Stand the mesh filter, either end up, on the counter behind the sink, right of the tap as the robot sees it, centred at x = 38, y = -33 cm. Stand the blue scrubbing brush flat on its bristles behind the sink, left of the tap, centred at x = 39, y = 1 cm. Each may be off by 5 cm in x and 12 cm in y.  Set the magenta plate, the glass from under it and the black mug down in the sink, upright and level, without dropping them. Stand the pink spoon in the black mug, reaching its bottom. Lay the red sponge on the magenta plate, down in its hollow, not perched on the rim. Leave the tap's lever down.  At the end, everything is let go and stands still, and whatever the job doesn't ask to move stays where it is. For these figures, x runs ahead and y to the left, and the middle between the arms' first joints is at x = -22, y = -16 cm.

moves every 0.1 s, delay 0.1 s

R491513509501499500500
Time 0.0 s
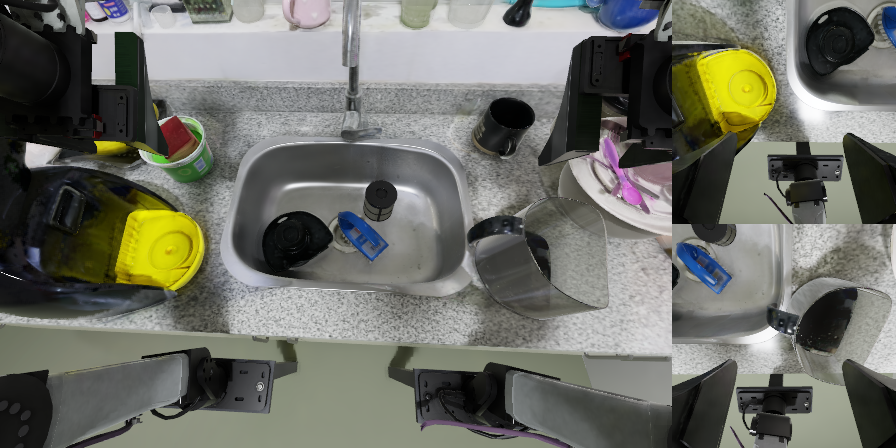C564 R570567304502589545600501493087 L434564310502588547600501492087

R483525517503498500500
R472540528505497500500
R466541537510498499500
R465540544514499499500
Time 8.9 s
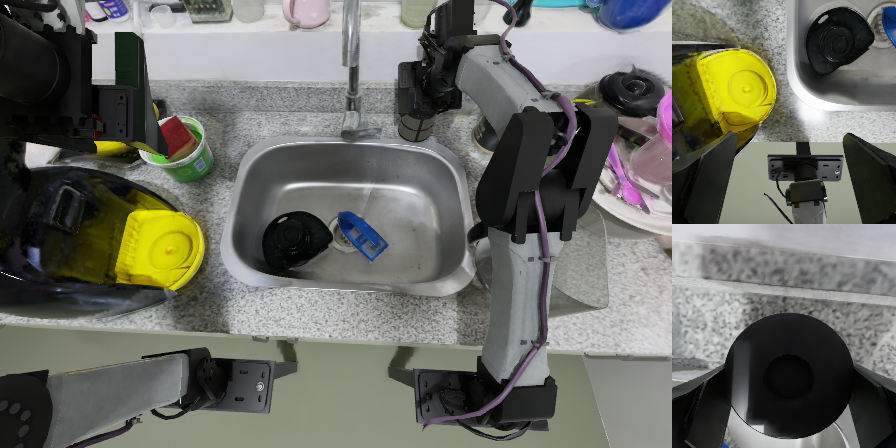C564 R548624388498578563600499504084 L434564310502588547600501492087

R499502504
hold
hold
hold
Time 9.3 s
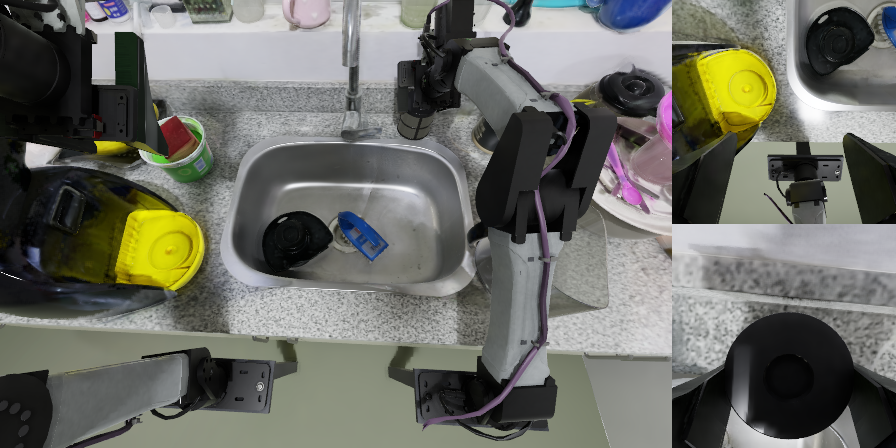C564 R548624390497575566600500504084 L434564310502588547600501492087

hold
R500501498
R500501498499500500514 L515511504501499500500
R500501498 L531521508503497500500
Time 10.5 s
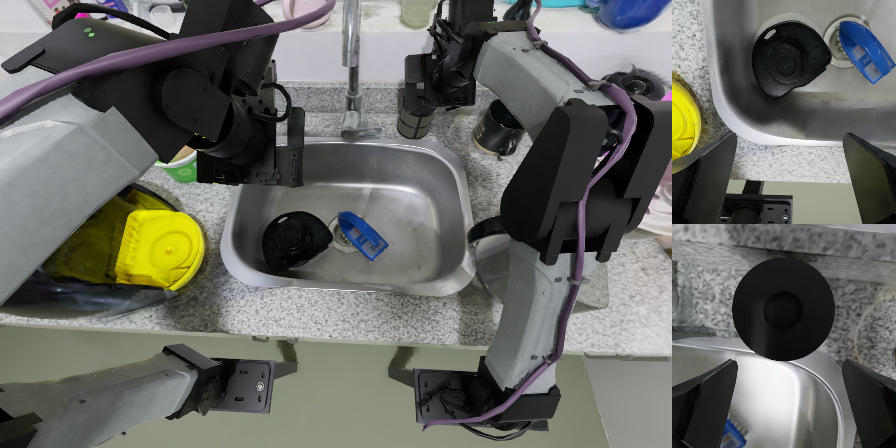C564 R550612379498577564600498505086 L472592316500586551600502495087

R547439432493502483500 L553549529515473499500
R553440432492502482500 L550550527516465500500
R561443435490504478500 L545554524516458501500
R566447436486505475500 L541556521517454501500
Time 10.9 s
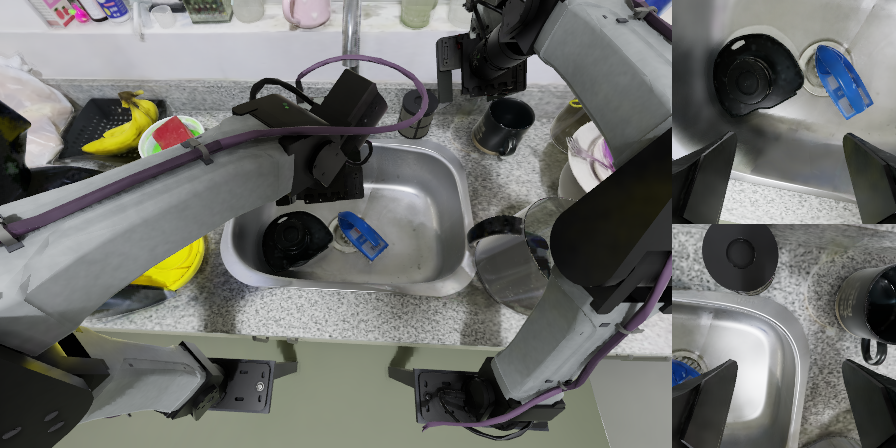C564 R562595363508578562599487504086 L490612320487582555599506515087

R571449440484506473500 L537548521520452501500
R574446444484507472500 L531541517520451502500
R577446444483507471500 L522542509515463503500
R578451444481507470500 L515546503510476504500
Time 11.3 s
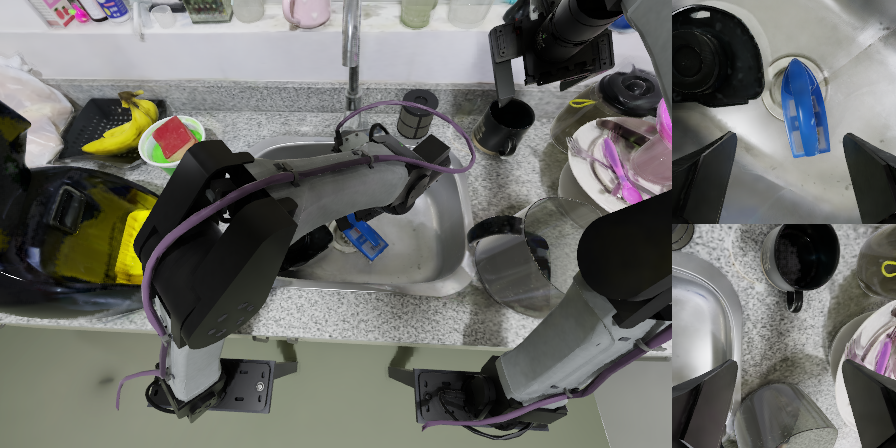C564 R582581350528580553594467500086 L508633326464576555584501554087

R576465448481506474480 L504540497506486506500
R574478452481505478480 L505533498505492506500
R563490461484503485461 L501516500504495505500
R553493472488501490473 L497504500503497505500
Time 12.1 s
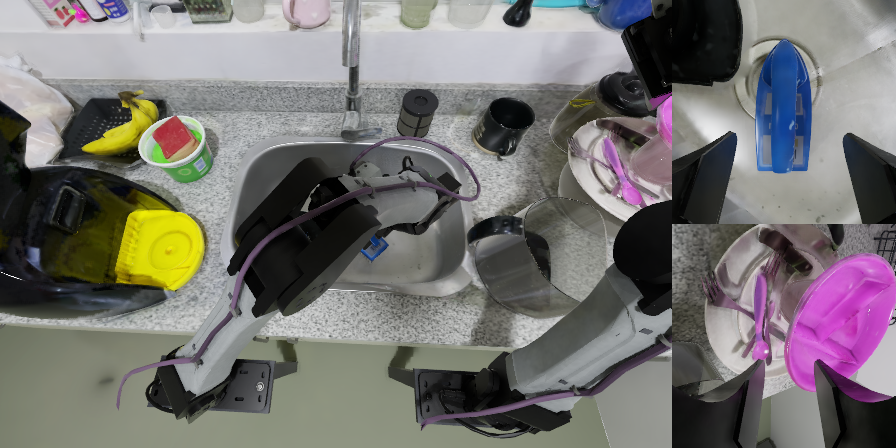C564 R616571334552578536583444501040 L514649325456573552574497567087

R500491494498500497500 L493497500501500506500
R500491494498500497500 L493499498500500506500
R500493493498500497500 L494501497499500504500
R500496494497500498500 L496502496499500503500
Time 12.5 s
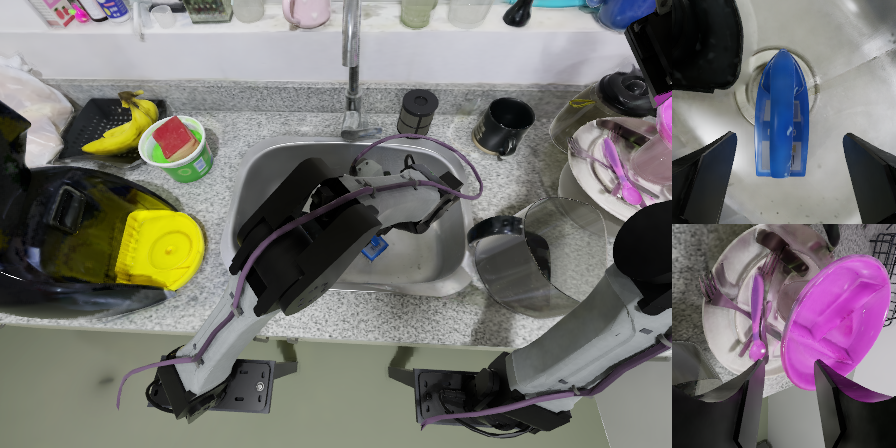C564 R616569334552577536582443502040 L513647326453570554574498567087

R499498495 L498501498
R499498497 L499501498
hold
hold
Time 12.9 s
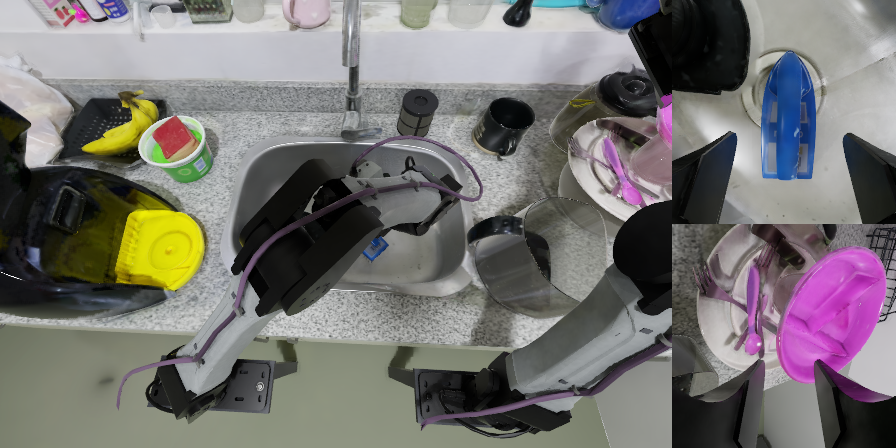C564 R617569332554577534581442503040 L512648325451569553574501567087

R499501501
R499501502
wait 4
R508511497 L496511505500500499483
R516521492 L491522509500499499483
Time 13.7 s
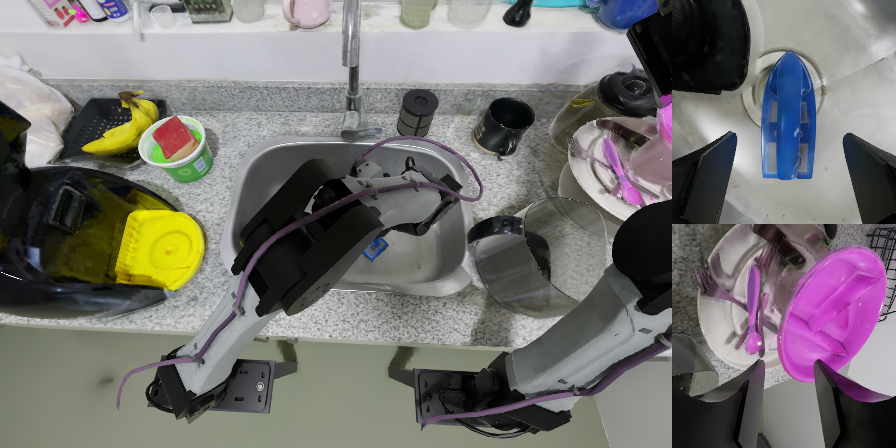C564 R616569332554577534581442504040 L512648325451569553574501567084

R522527489501500500494 L489530511499500499477
R526515490507501498494 L489535511499501500487
R524499497512500497492 L491532511500501499489
R519493503513499497495 L496526510
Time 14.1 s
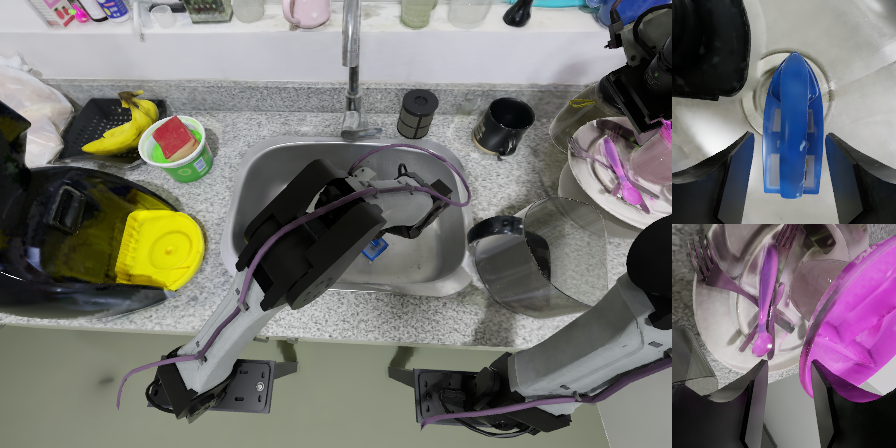C564 R621584327552582525583445509034 L510655326450569552574502567058

R516493508512498498492 L500522507501502498495
R515497507510498499494 L503521505501502498500
R511495504509499499500 L501517504
R507493503508499499500 L499512503
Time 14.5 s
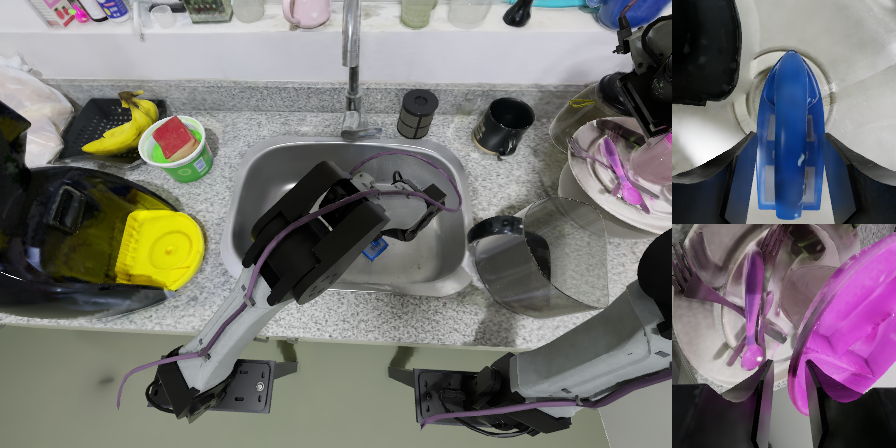C564 R625586328553580529582443507025 L510660327452569553575501566052

R504490502508499500500 L499508503
R503488501508499500500 L499506503
R503489500507499500500 L498506502
R503489500507499500500 L498506502
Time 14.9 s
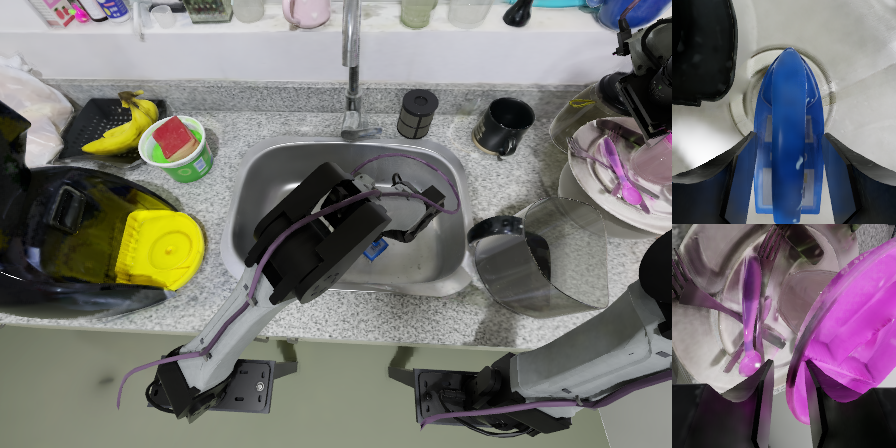C564 R626587329553579530582443506025 L510661328452569554575501566052

R502488499506500500500 L498504502
R501490500505500499500 L499502503
R500494501 L499501502
L498501501
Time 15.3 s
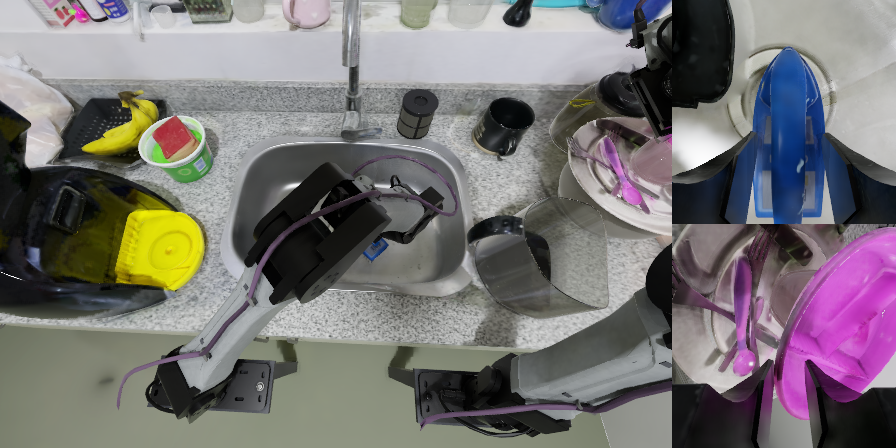C564 R627584329554577534581442504025 L510662328453570554576501565052

R500503501
R500503500
R500503500
R500503500
R500503500
R500503500
R500503500
R500503500
R500503500
R500503500
R500503500
R500503500
R500502500
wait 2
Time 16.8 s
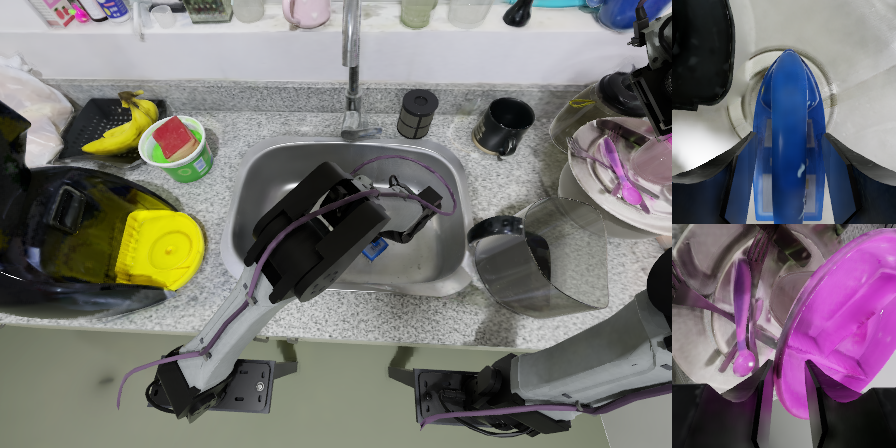C564 R627583329554577535581441503025 L510663328453570554576500566052

hold
L500499500500500500483
L500499500500500500483
L500499500500500500490
hold
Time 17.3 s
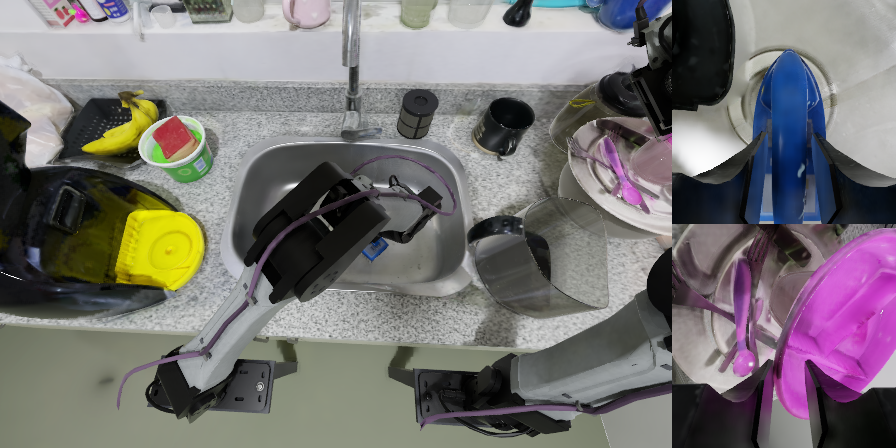C564 R627583329554577535581441503025 L510663328453570554576500566036

hold
hold
R500501500500500501475 L500499500500500500465
R500501500500500501475 L501499500500500500465
R500501500500500500489 L501499500500500500479
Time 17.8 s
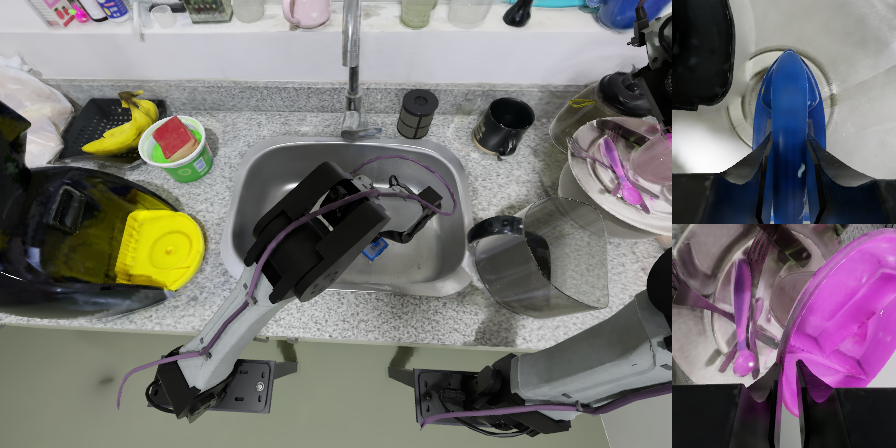C564 R627583329554577535581442503007 L510663328453570554576500566021

L501500500500500500480
L500500500500500500481
L500500500500500500481
R500488500 L500481500
R500476500 L500462500
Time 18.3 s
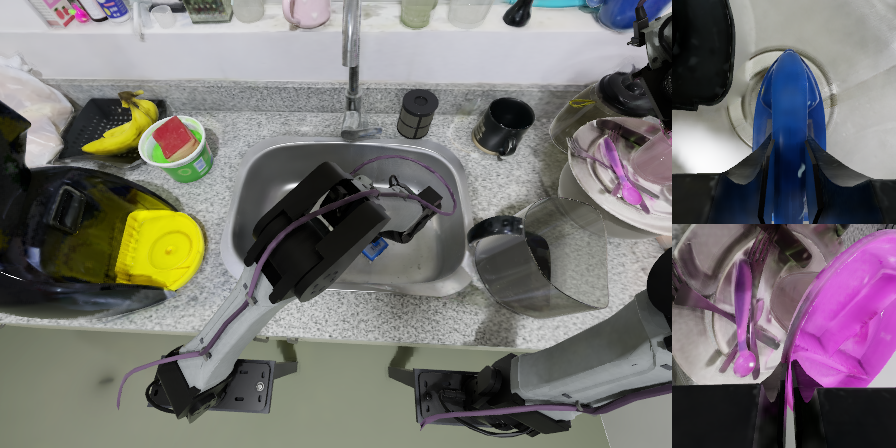C564 R627583329554577535581442503003 L510663328453570554576500566020

R495466500 L497437501500501500490
R488459498500499499497 L496413505501502499490
R464470497499498499497 L496415509502515497490
R442484497498496498497 L493430511502528497490
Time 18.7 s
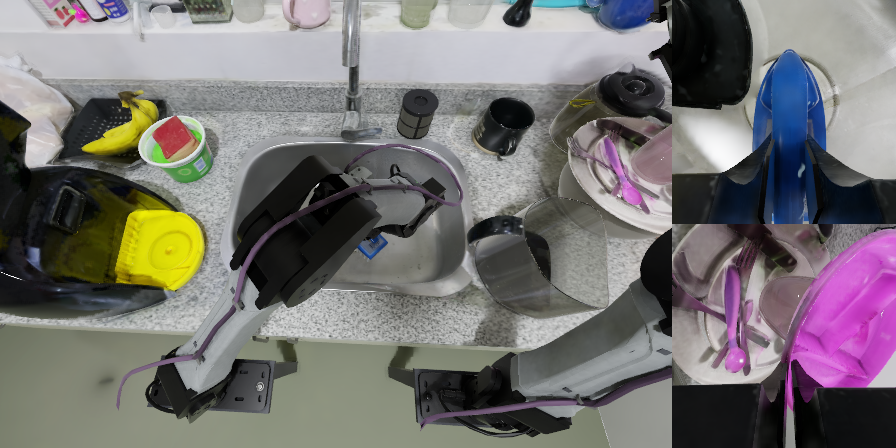C564 R627575331554576537581441503003 L508651327453570554577503564020

R421498498497495498497 L488452509501537499490
R414497494500495496498 L494466514502543498490
R421493490504495495498 L502468522504546496490
R429495489507494494498 L507462528506548493490
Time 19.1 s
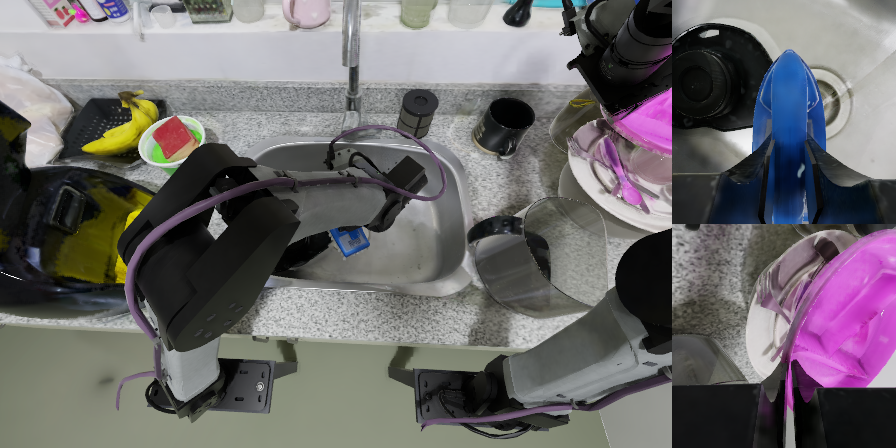C564 R601581334547580537581444518003 L498639325468573561592509538020

R432503493509493495497 L507456533508549491490
R433510497510493496497 L506454534509550490490
R433512499511495496497 L496452536509549491490
R434511499512497497497 L488450538510548491490
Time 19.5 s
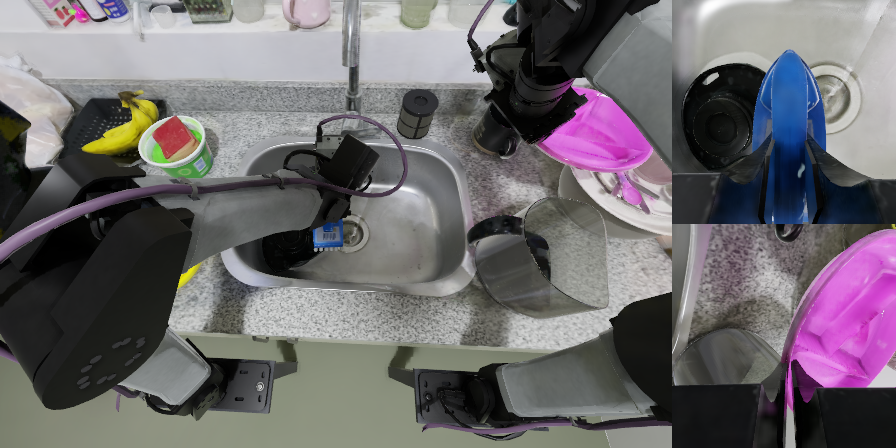C564 R576590331542581541576444532003 L490634329497577564600506498020

R435511497512500497497 L475447544510543491490
R437512495513501498497 L466446546511538492490
R439518494512502498497 L462446549511535493490
R441527494510502498497 L461442551512534493490
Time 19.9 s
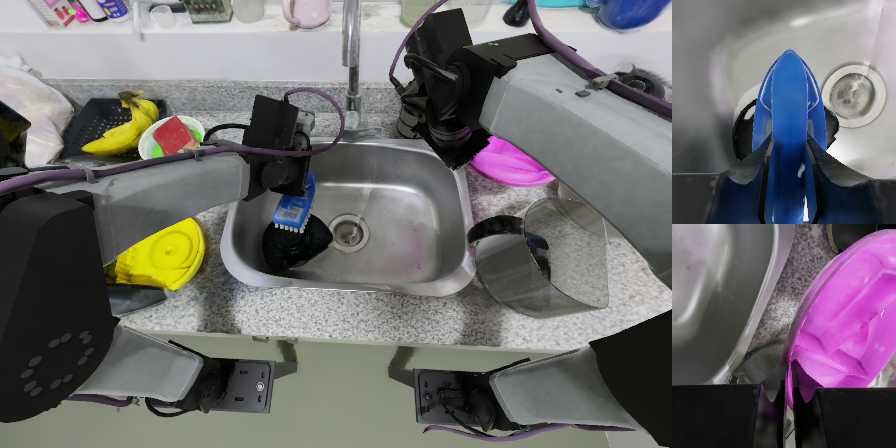C564 R552600330538580547573443538003 L473627340519579559595501469020

R445538496509504498497 L464447557511535493490
R449547497508506498497 L466462558508535495490
R455554498508508498497 L478481564505531496490
R459556499508508498497 L489490567504527496490
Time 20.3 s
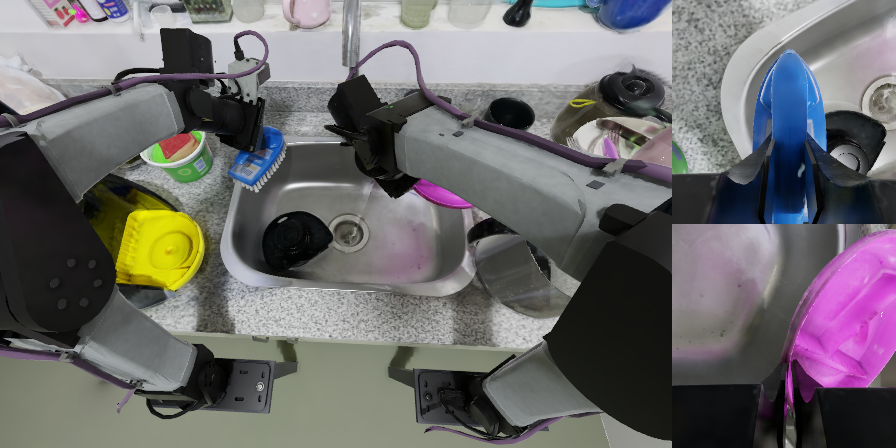C564 R532616327536579549571443540003 L454614360534574558586500449020

R464559501509508498498 L501494566504522496490
R467562501509508498498 L508495562505519495490
R475565503509508498498 L511496546504515495490
R480567505509508498498 L511498533504512495490
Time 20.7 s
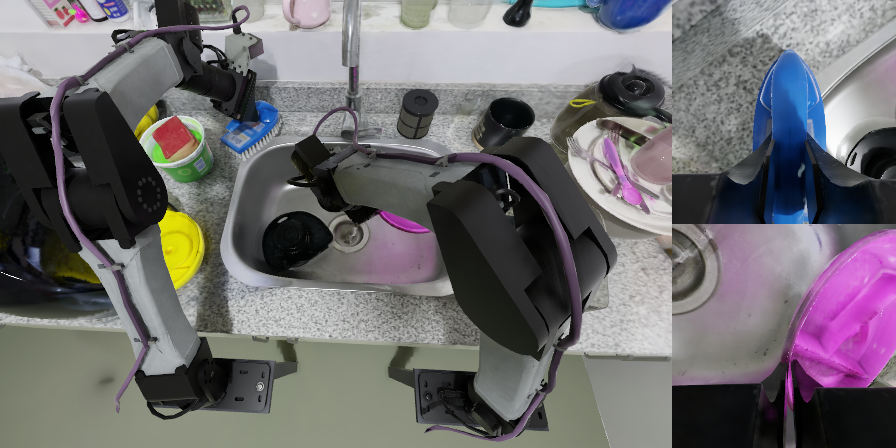C564 R519639326539579547572442538003 L450617382543574552577500436020

R488561508509508498498 L510503519503509496490
R491555511510507499498 L509507514503507496490
R492537513511506499498 L508509512504506496490
R490524515511505500498 L509509513505505495490
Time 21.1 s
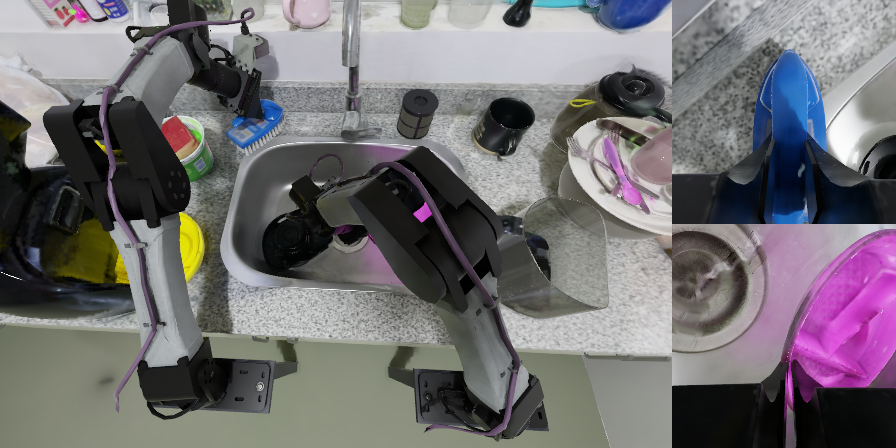C564 R516664324542579544574442534003 L450622387546575547573498432020

R490513516511503499498 L508502513506504496490
R492510514510502499498 L508502513506504496490
R495510510508502497498 L508502512506504496490
R497511507507502496498 L507502512506504496490
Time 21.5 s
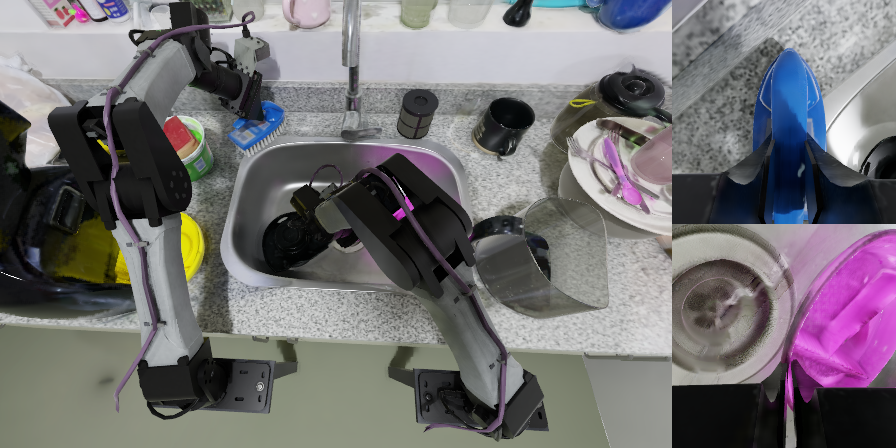C564 R515673327542578547576442530003 L451623387547575547573497431020

R497508505505501497497 L507502512506504496490
R496504503504501499497 L507502512506504496490
R495502502503501501497 L506501510505503497490
R495501502503501501497 L504499508504502498490
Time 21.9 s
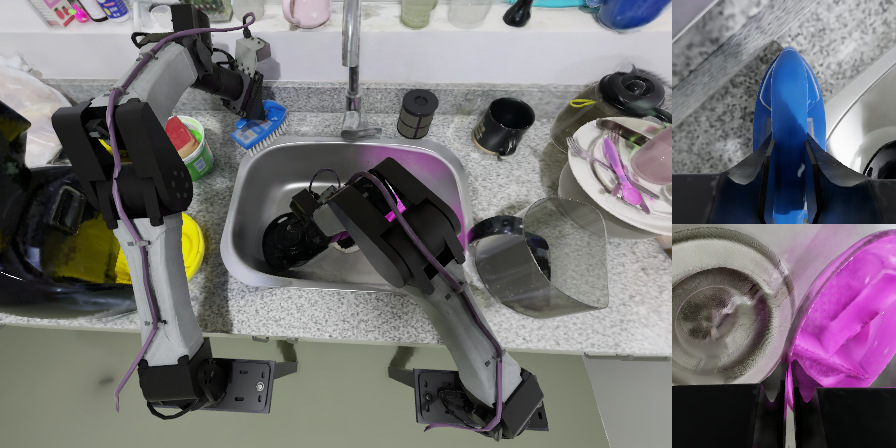C564 R515675327545575548573438528003 L452623389550572548571497430020

R495501502503501501497 L502499505
R495501502503501501497 L502499503
R495501501 L501499502
R496501501
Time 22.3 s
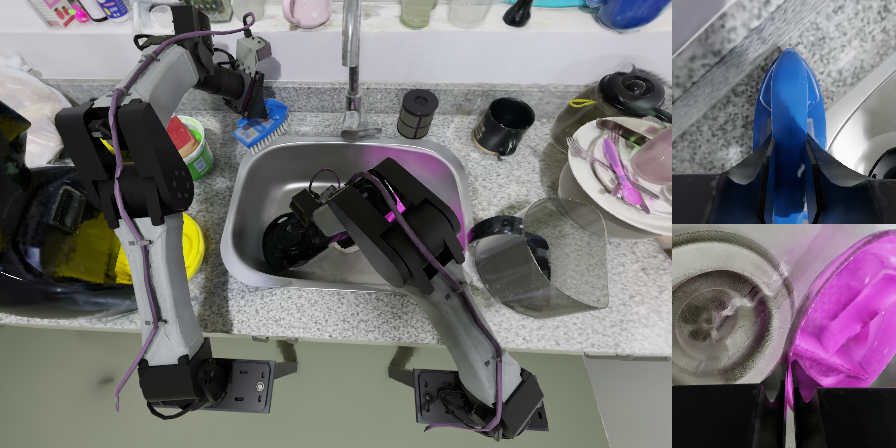C564 R515675328545575549573438528003 L452624390551571549570498429020

R496501501
R496500501
R496500501
R497500500
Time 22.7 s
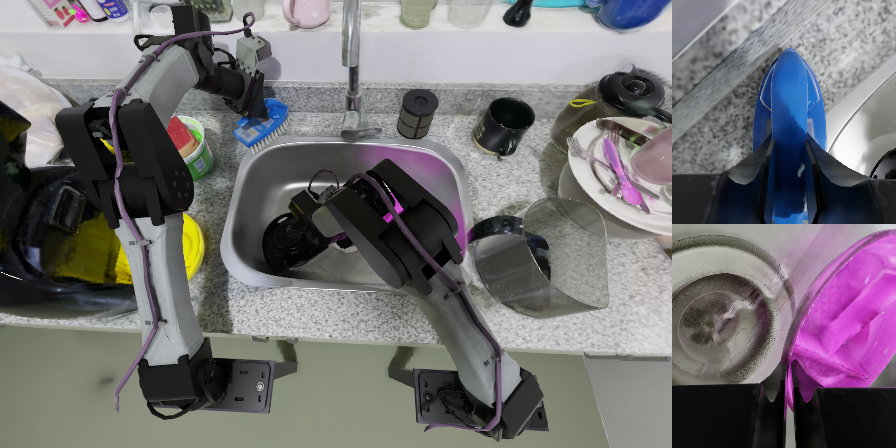C564 R515675328545574550573437526003 L452623390551570549570498429020

hold
hold
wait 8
R501501499499500500519 L500499499500500500523
R501500499499500500519 L500499499500500500523
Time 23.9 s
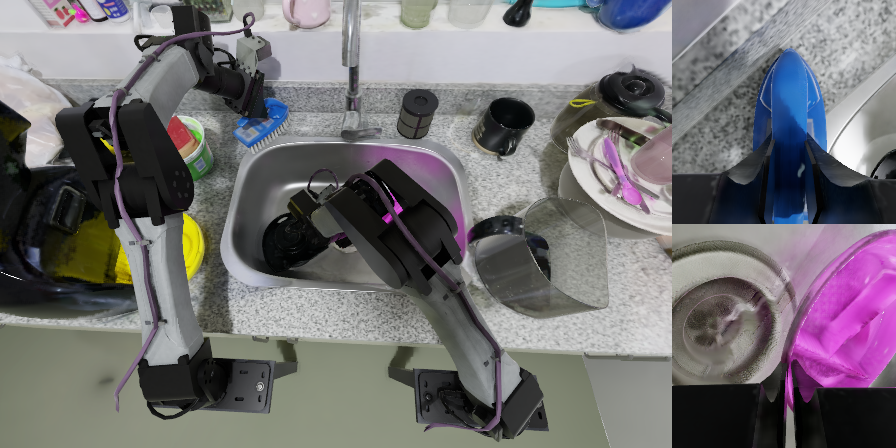C564 R514675328544574550574438526005 L452624390551570549570498429021

R502499500499500499515 L500499499500500500520
R504497501 L500496501
R504497501 L499495501
R504497502 L500495501
R503497502 L500495501
R499485496501500498508 L497481499501500500507
R496474489501500498508 L495467496501500500507
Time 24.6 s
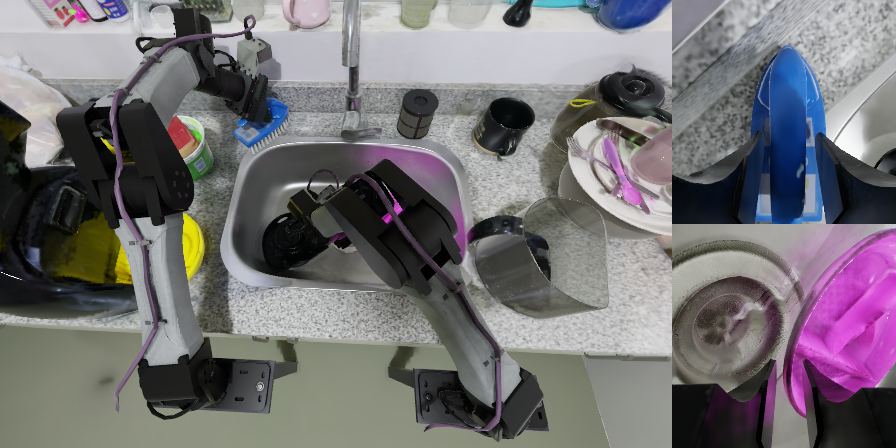C564 R513676328543575550576440526022 L452625390552571549570498429043

R496461485500500499510 L489453491501500500510
R496448483500500501506 L484446485500500500507
R508429489501502507500 L475453475497489499505
R519419495500504512500 L469458468494479498500
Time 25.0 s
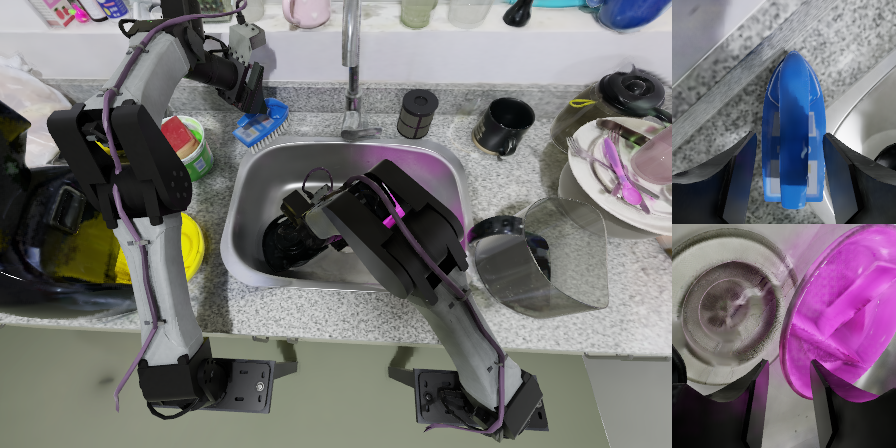C564 R511669325542575551576440526034 L450616390551570550571499429054

R528414498499505515500 L461463460493469497500
R535414502499505516500 L452463466495462498500
R544420497497504514500 L445467468496458499500
R547425491495502513500 L441470470497456499500
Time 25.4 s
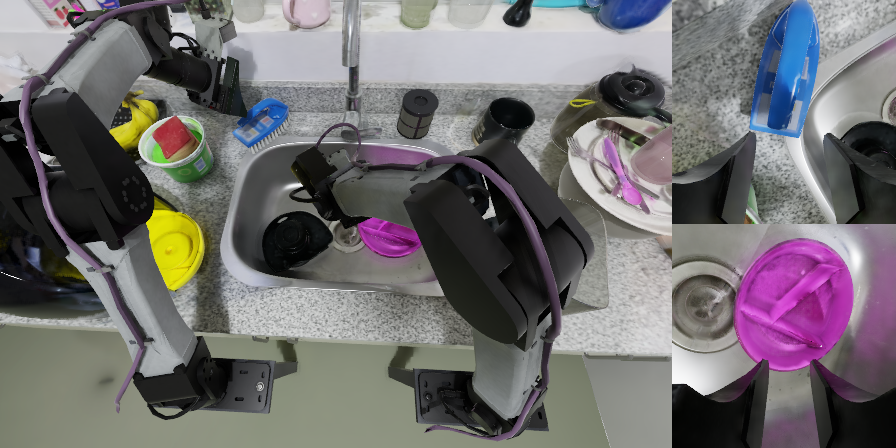C564 R516642329531579553587454517034 L440608376540574554586491450055

R551431487496504511500 L445475472497455499500
R555435485498508511500 L449478474496455499500
R559438484500510510500 L449483479496455499512
R561439485501511510500 L447488479496455499512
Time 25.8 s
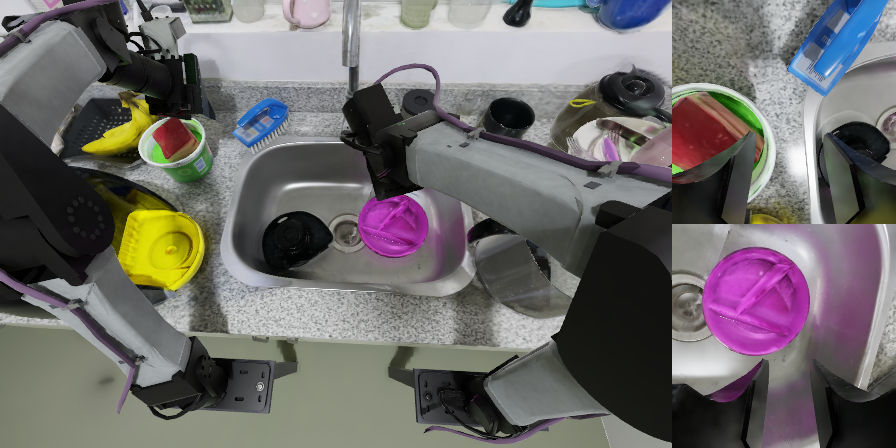C564 R532619329525581552594467506034 L425604367518578560598487488057

R560437487503511510500 L448494481495455499520
R558433490505511511500 L450497484495455500513
R558434490506511512500 L460497487495460500515
R560436488506510512500 L467498489495466500508
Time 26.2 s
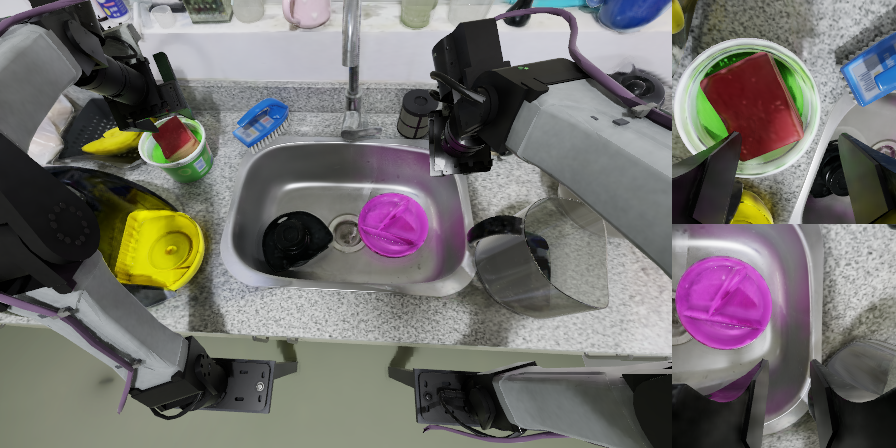C564 R552602328526582551597477487034 L411604363496581558595486527081

R563444485505511511500 L476497491496476501505
R564450484505511510500 L482497493497483501500
R566459483505511507500 L487501494497489501500
R568466483506512505500 L490502494497492501500
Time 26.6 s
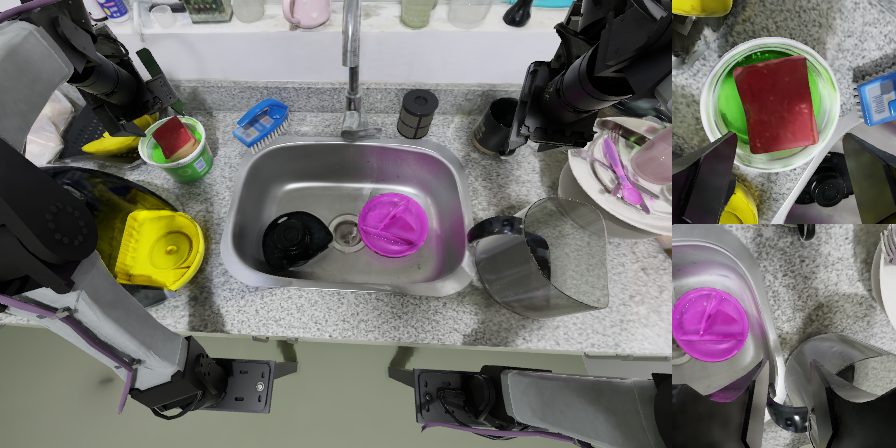C564 R576585327528581552593489466034 L407603362485582556588485545087

R570477485505512503500 L490502494497493501500
R572485487505512503500 L491502494497494501500
R574490490505512502500 L492501495497495501500
R575490492506512502500 L495501497498497501500
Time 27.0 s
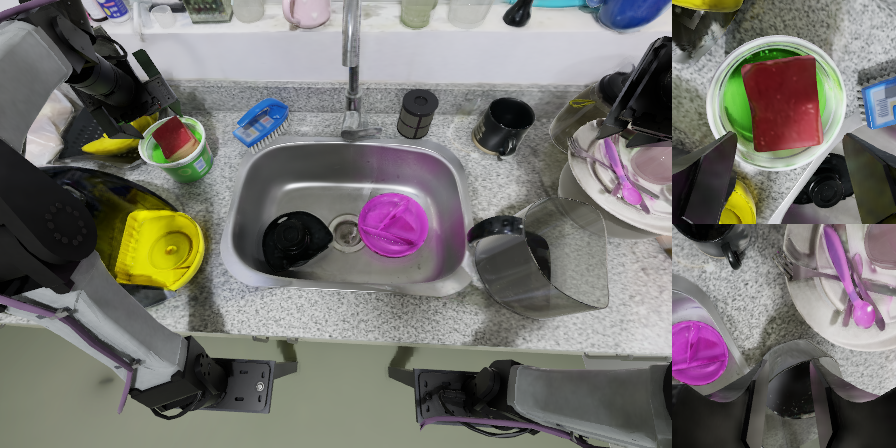C564 R599578323535579550586494449034 L406603361483582554586486549087

R575487494508514501500 L497501499
R576485496509516500500 L500502500
R573490500507510500500
R570496503505504500500
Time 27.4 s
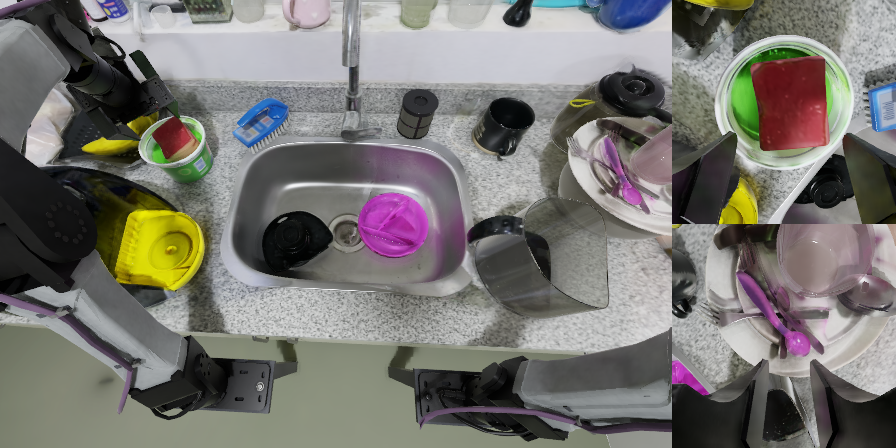C564 R629577319545577545572498431034 L404604360481583552585487552087

R556501504503499500506
R542505503502495500506
R520500502501494500500
R506494501502494500500
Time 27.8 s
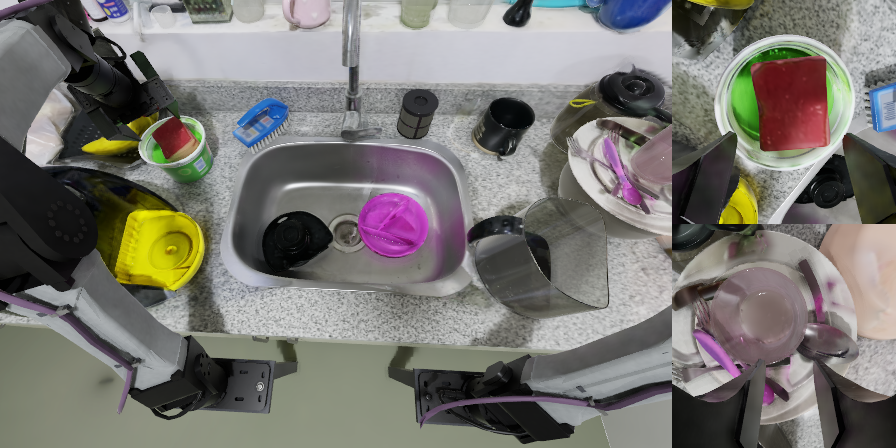C564 R648580320547577544568501426039 L404604360481583552585488552087

R499491500502495499500
R498491499502496499500
R499492498501496499500
R499492498501496499500
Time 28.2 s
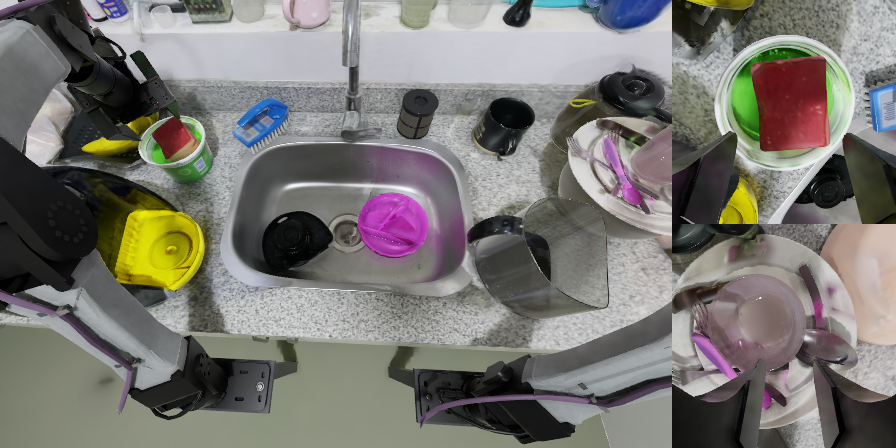C564 R649580321545577545569502428039 L404604360481583552585488552087

R500492498501497498500
R501494498
R501495498
R500495499
